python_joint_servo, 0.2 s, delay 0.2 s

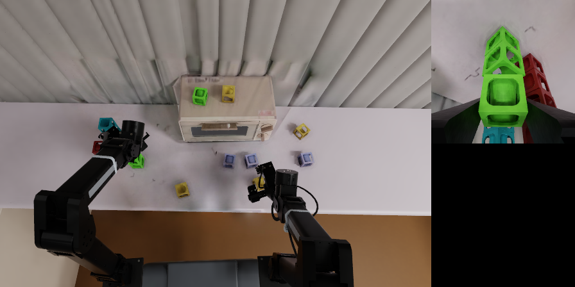R joints -5 82 24 0 -12 -18, 286 -234 72, 51 15 -85, -29 96 0, 83. L joints -10 103 66 -32 -25 -48, 397 266 135, 35 36 -87, -71 70 0, 44. Camera 56 -47 960, 41 -1 -91, -1 -100 0
right.servo_j([-0.089, 1.426, 0.416, -0.004, -0.213, -0.316])
right.gripper.move(0.083)
left.servo_j([-0.173, 1.792, 1.156, -0.554, -0.432, -0.839])
left.gripper.move(0.044)

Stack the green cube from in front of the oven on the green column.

right.servo_j([-0.104, 1.401, 0.405, -0.045, -0.224, -0.345])
right.gripper.move(0.084)
left.servo_j([-0.170, 1.816, 1.133, -0.508, -0.427, -0.844])
left.gripper.move(0.024)
